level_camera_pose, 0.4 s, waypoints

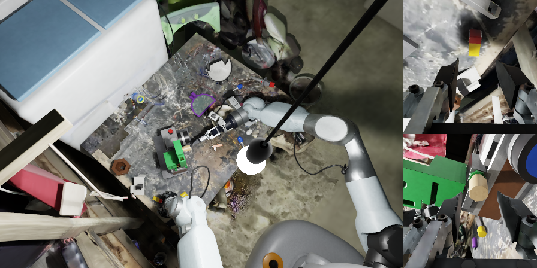R -27 1008 311, -86 8 -51, -8 95 29, 37. L -163 1034 76, -45 88 18, -37 1 -93, 39. Camera 1099, 0 94 33, 100 0 0
R493752328414508449492595529037 L459758269455588518463501407039

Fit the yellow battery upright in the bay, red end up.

L454772271457589518461500408038
